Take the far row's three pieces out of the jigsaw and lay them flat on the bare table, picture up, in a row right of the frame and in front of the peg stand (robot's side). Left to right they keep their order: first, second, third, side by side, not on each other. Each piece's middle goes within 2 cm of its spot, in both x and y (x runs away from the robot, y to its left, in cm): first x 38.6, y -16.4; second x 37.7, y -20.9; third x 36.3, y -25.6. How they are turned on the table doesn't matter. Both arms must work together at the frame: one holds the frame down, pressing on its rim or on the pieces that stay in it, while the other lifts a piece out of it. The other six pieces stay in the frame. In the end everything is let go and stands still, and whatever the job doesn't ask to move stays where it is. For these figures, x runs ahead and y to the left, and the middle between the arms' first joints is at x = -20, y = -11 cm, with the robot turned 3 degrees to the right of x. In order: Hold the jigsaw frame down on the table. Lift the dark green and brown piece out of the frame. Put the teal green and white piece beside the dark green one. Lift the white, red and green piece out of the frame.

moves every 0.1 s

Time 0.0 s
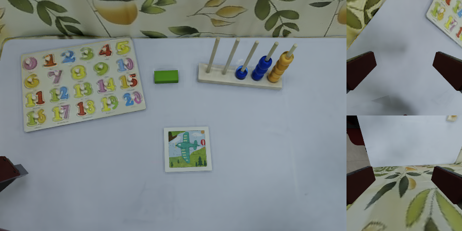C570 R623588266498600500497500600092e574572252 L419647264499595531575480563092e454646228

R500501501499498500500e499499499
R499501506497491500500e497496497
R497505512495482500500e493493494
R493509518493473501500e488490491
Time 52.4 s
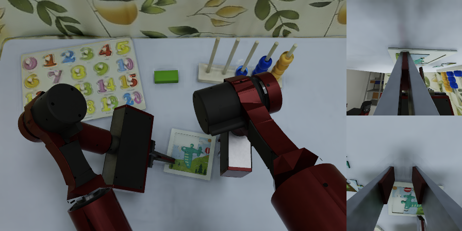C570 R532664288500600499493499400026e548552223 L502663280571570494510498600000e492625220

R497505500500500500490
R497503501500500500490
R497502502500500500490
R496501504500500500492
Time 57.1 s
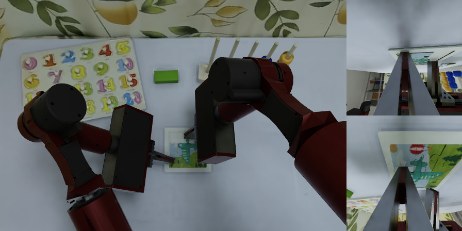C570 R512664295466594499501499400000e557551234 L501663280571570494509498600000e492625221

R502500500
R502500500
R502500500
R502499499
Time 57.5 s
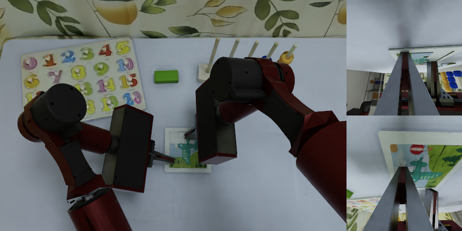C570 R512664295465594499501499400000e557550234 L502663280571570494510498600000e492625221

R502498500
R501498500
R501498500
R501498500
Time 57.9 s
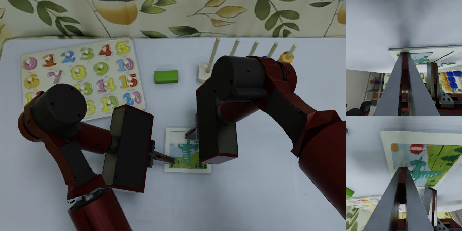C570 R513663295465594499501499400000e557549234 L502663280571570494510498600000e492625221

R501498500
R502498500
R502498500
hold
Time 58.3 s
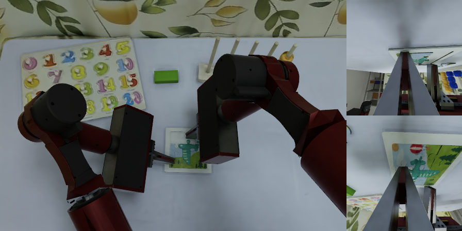C570 R513662295465594499501499400000e557549234 L502663280571570494510498600000e492625220

hold
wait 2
R500500501
R500500502
R501500502
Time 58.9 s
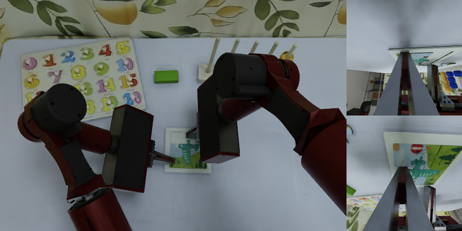C570 R513662295465594499501499400000e558549234 L502663280571570494510498600000e492625220

R501500503
R501500503
R501500502
R500501502
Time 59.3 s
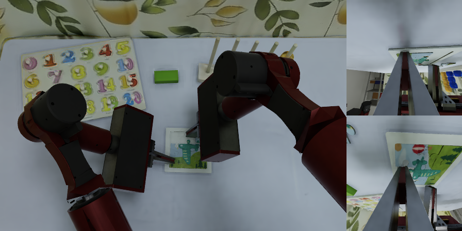C570 R513662295465594499501499400000e558549235 L502663280571570494510498600000e492625220

R500502502
R499502501
R497500501
R496499501
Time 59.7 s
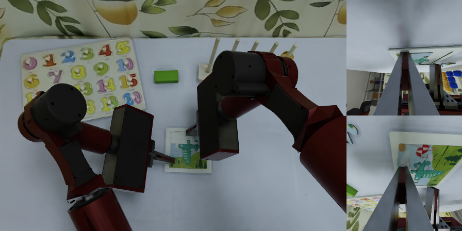C570 R513663296466594499501500400000e558550235 L502663280571570494510498600000e492625220

R495498500
R497497499499503497540
R500497499499506493540
R501498499500505492525
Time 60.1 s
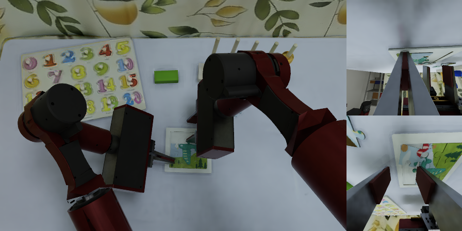C570 R513661297472596501494499400043e556551233 L502663280571570494510498600000e492625220

R501499498499504493507
R502499498499505493500
R502499497499505493500
R502500496499504493500
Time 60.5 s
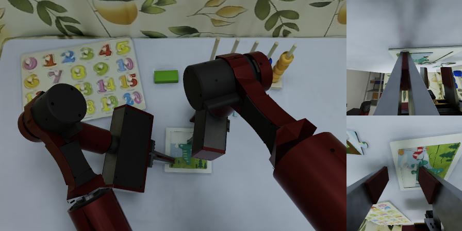C570 R514661297481598502487499401047e553553231 L502663280571570494510498600000e492625220

R503500497499504494500
R502500497499503496500
R502500498500502496500
R502500498500502497500
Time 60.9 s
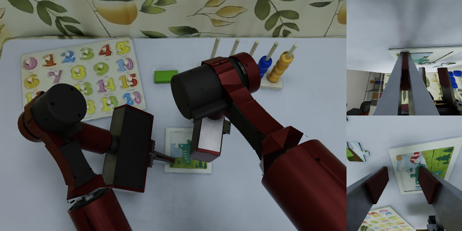C570 R516661296490599502482500402047e551555229 L502663280571570494510498600000e492625220

R501500497499502497500
R501500498499502497500
R501501498500502498500
hold
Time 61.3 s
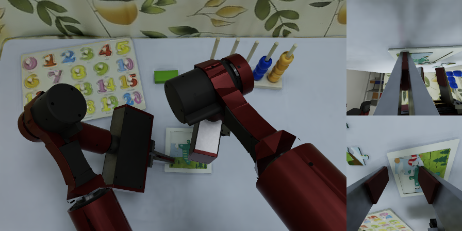C570 R517661295494600501480500402047e551557229 L502663280571570494510498600000e492625220

R500500498500501499500
R501500498500501498500
R501500498499501498500
R501500498499502498500
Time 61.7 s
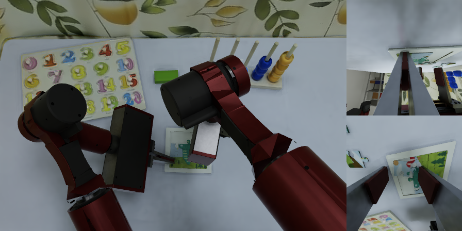C570 R518661294497600501478500403047e550557228 L502663280571570494510498600000e492625220

R501500498
R501500498500501498500
R501500499
R501500499500501498500e501499502
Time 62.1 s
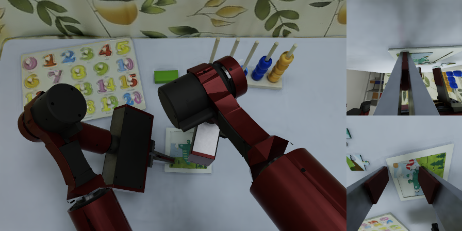C570 R519661294500600501476501403047e550558228 L502663280571570494510498600000e492625220

hold
hold
hold
hold
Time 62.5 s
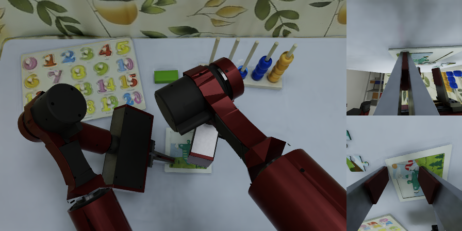C570 R519661293500600501476501403047e550558228 L502663280571570494510498600000e492625220

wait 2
R500501500
R499501500500501500500
R498501500
R498502500500501500500
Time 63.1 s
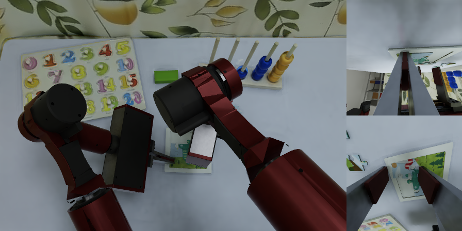C570 R518662293500600501475501403047e550558228 L502663280571570494510498600000e492625220

R499502500
R499502500
R499502500500502500500
R499502500
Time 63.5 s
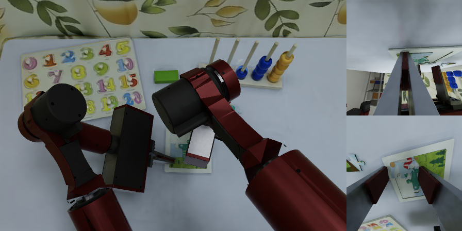C570 R517663293500600501473501404047e550559229 L502663280571570494510498600000e492625220

R499503500
R499502500500501500500
hold
hold
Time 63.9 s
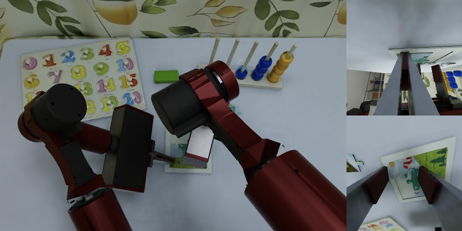C570 R517663293500600501472501404047e550559229 L502663280571570494510498600000e492625220

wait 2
R501502501
R502503502
R501503501
R500502500
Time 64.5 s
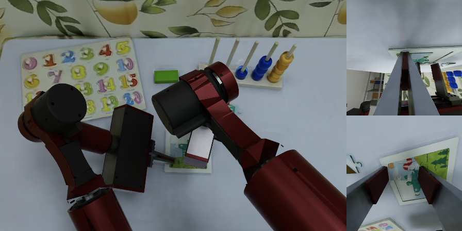C570 R517664293501600501472501404047e550560229 L502663280571570494510498600000e492625220

R500502500
hold
hold
hold
R500500500500500500495
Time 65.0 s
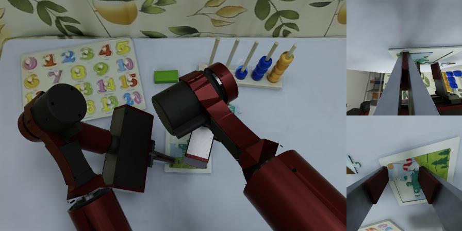C570 R518665293501600500473501404046e550560229 L502663280571570494510498600000e492625220

R500500500500500500495
R500500500500500500490
R500500500500500500490
R500500500500500500490
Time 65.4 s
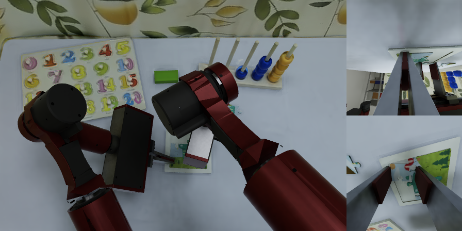C570 R518665293501600501473501404037e550560229 L502663280571570494510498600000e492625220

R500500500500500500490
R500500500500500500490
R500500500500500500505
hold
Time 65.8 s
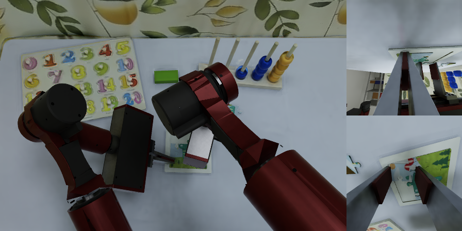C570 R518665293501600501473501404036e550560229 L502663280571570494510498600000e492625220

R500498500
R500496500
R500495500
R500493500
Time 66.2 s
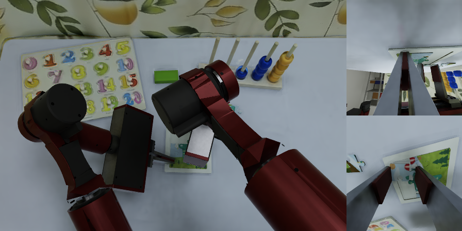C570 R518663294501600501472502404036e550559229 L502663280571570494510498600000e492625220

R500492500
R500491500
R500495500
hold
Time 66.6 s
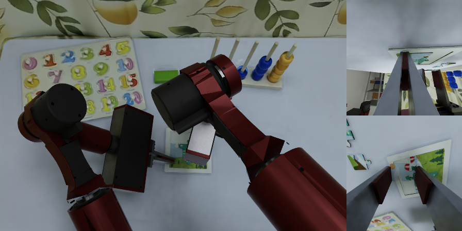C570 R518660294501600502472502404036e550558228 L502663280571570494510498600000e492625220

hold
hold
R510501505e504498504
R534503519500498500500e512495513
R560505532501497500500e522493522
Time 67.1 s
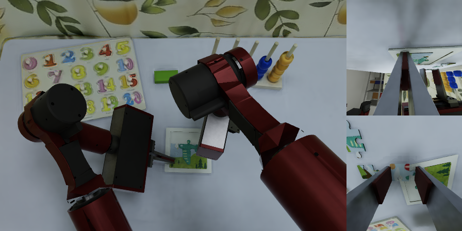C570 R527661299500600501475501403036e554556232 L502663280571570494510498600000e492625220

R574505535501497500500e527491525
R569504528501498500500e526491522
R546503517e518494514
R518501507e508498506
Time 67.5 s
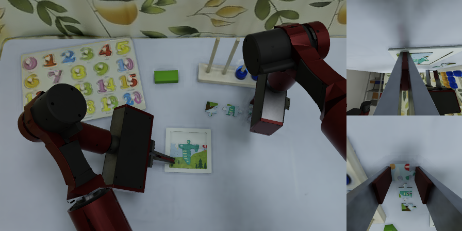C570 R552663310501600502477502403036e562553240 L502663280571570494510498600000e492625220

R503500501
hold
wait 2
R500503500
R500506500
